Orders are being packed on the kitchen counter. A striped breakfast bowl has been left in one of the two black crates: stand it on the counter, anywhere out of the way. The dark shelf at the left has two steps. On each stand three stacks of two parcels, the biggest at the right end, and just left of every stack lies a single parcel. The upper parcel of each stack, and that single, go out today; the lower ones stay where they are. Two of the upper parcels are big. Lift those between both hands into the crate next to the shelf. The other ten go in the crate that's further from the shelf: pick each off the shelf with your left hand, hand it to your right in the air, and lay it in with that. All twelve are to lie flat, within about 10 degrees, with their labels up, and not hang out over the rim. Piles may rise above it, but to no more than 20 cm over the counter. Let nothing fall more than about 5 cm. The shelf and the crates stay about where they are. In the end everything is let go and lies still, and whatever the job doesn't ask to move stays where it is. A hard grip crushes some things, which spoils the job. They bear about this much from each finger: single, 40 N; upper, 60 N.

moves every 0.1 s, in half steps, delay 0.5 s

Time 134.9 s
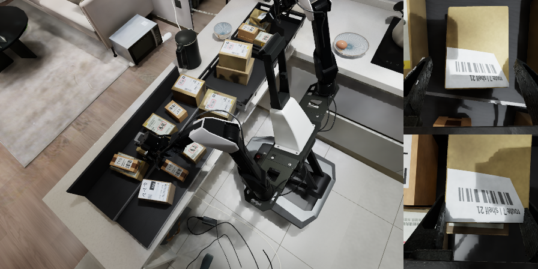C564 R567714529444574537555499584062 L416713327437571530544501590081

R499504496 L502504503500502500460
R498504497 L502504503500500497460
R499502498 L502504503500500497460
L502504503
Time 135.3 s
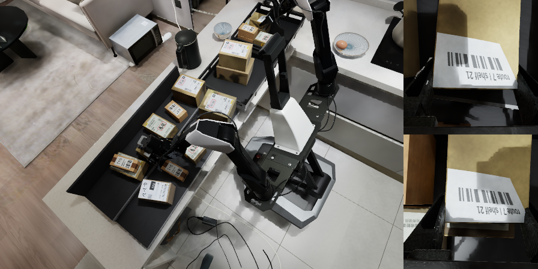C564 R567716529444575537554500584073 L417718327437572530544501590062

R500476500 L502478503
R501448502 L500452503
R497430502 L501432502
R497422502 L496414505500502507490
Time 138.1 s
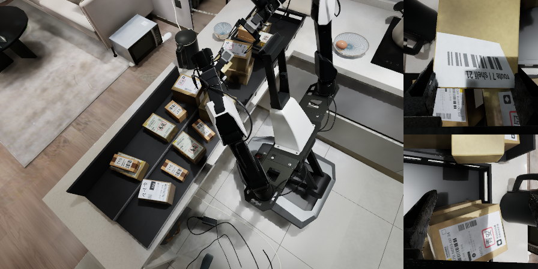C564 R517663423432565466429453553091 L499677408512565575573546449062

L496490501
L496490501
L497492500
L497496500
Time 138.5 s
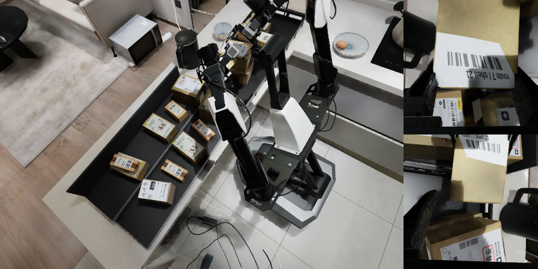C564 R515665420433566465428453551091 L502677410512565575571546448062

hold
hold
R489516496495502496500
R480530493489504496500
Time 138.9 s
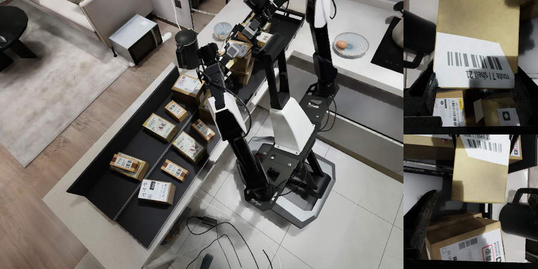C564 R515665420433566465428453551091 L501676411512565575572547448062

R471548495488504494500
R469564499488504491500
R474556502492504493487
R484546505498502494487
R492526503498500497460
R497510502499500498460
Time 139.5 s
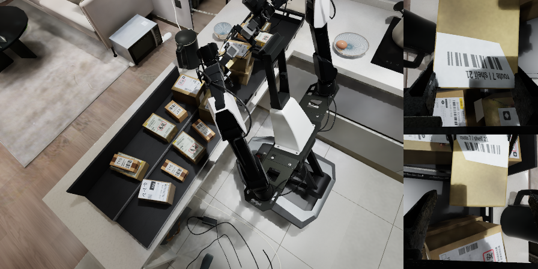C564 R512668419433564463429456554091 L501676410512565575572547449062

R498504501500500500460
R500504500500500500460
R500504500500500500460
R500502500500500500460
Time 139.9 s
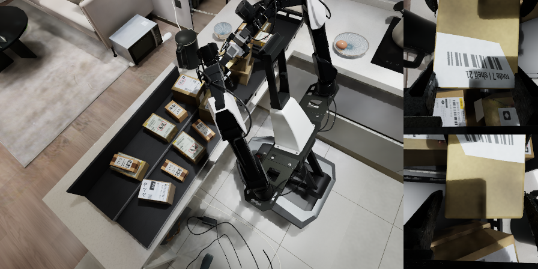C564 R509676419434565462428460557066 L501676410512565575572547449062

L500498500502500499516
L500498500502500499516
L501496502503500500513
hold
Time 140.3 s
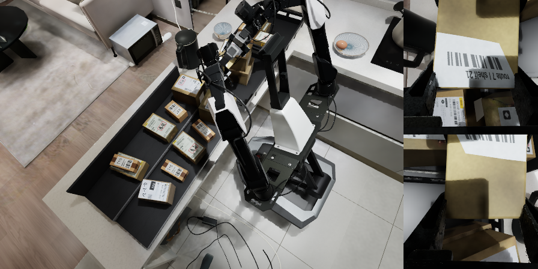C564 R508676419434565462428460557062 L501676410511565575572547448062

L500504500
hold
hold
R508500517500502500490 L484498482499498498500
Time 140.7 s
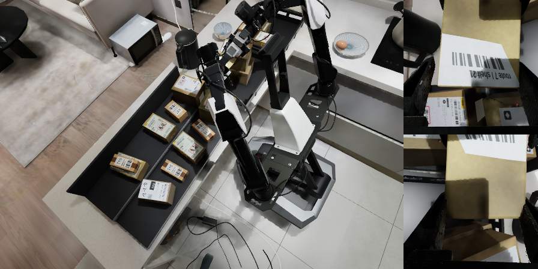C564 R509676419434565462428461557062 L501675410511564576572548450077

R517500532499504498490 L467494463498494497500
R533496560495514496490 L427494437494476492500
R544488582492524496490 L400496421493464488500
R558484599489536496490 L381504410491450484500
R567480605486544498490 L374510407489442483500
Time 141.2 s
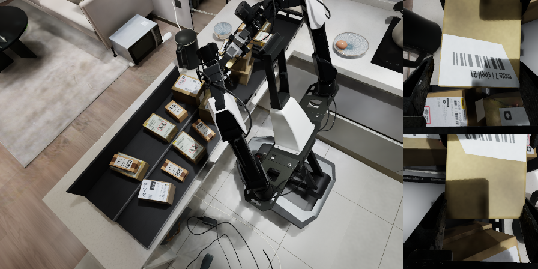C564 R509677419434565462428461557062 L501675410512564576572547449077

R575480602486548498490 L379514406491440484500
R578480596487550500490 L382516404491438484500
R580484585487550500490 L386516396494440485500
R582490578487550500490 L389518391494440485500
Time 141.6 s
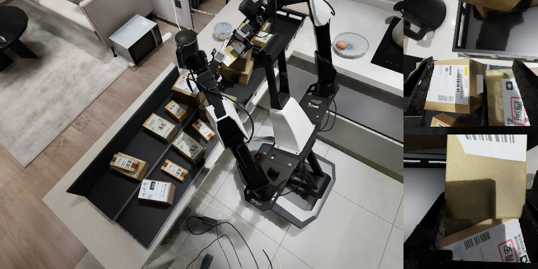C564 R514678431433567466433467566062 L487674399504565576583540462077

R587498572488550501490 L390522385493438488500
R589506571491550502490 L391524387494440489500
R590522572492548499490 L391524387497440490506
R588534576493548498490 L388524389500440490506
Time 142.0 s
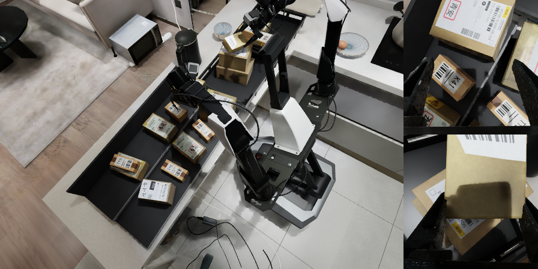C564 R529678452427566484462479590062 L461677378480570568597525502077

R586546580494548492490 L387520387501442492500
R583552580493546490490 L388516389505442494500
R584550577490546493490 L393516385506442495500
R585552576490548493490 L398516382506444495500
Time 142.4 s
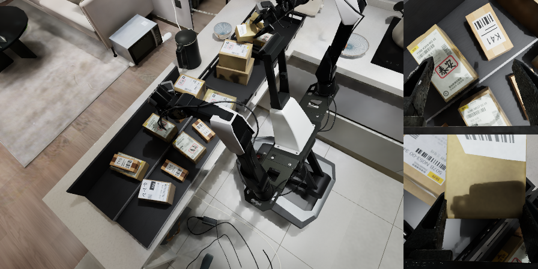C564 R545680466425566503494489599062 L440681356462575554590516541080

R582554568490546493490 L405516381508448497500
R578556556489540496490 L415522381509450498500
R561556541490530497490 L437528400507458500500
R547554529493524498490 L451528419506468501500
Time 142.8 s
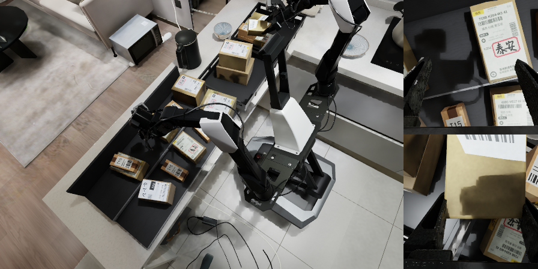C564 R561689482432570522524494597062 L419685335447576538566509574082

R525544513494514499490 L473526451503482500500
R512534503497506500490 L485526471500490500500
R506518501 L495520486
R502508499 L498510494
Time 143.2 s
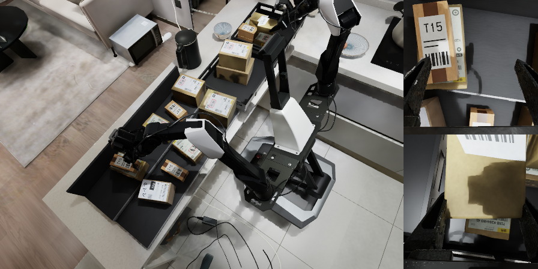C564 R575699493442573535549498587062 L403689314438575523537502593082

L499502496
hold
hold
hold
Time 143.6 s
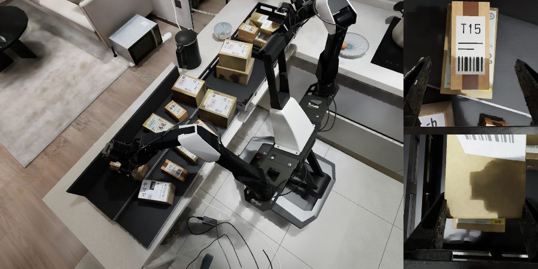C564 R579706495444574537554499584062 L399693308436574519530501596082

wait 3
R502524499 L498518501
R503546500 L497536502
R504556495 L501554504
R504552495 L503560508
R500530497 L506550508502502499481
R502512499 L506536508502502499481
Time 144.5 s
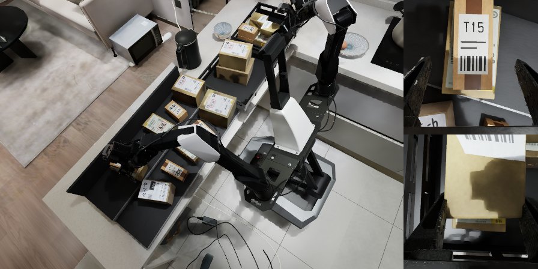C564 R578707495444573538555499584062 L398693307435574518529502596082

R502502499498502501515 L505516506502502499460
R502502499498502501515 L502502506500502500460
R502502499500500500512 L499498506501500502460
L501498504501500502460
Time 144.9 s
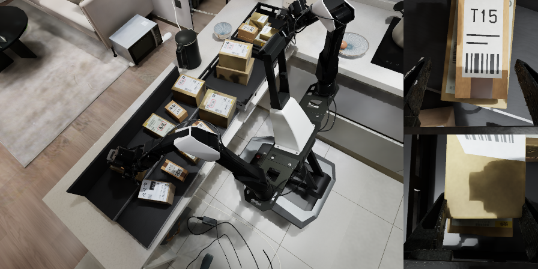C564 R579715495444574537555499584062 L398705306435574518528501596074

L502498506500502500460
L502496506
L501498504
R500484500 L501478504
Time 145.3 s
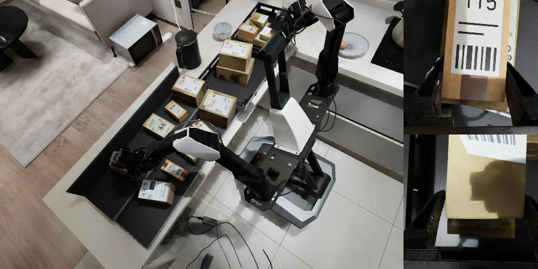C564 R579716495444574537555500583075 L399707306436574518528501596052

R498468501 L499456506
R498446504 L505442516497506502490
R498428504 L512442529497514502490
R493432500504496499500 L536452563494528502490
